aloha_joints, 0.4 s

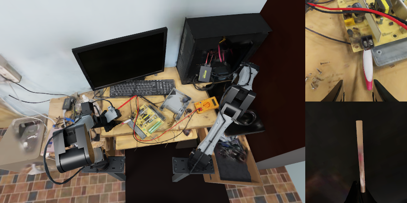R joints -33 138 126 -79 0 -7, 391 -479 63, -2 1 -100, -42 -91 0, 2. L joints 18 76 24 -23 49 74, 234 173 49, 40 -66 -63, -88 -47 -7, 32. Camera -145 -8 893, 51 -1 -86, 1 -100 2
[0.312, 1.324, 0.425, -0.396, 0.855, 1.298, 0.32, -0.569, 2.415, 2.196, -1.374, 0.003, -0.129, 0.02]

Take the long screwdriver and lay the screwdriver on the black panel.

[0.305, 1.388, 0.388, -0.363, 0.882, 1.284, 0.32, -0.581, 2.435, 2.169, -1.350, -0.002, -0.149, 0.00]
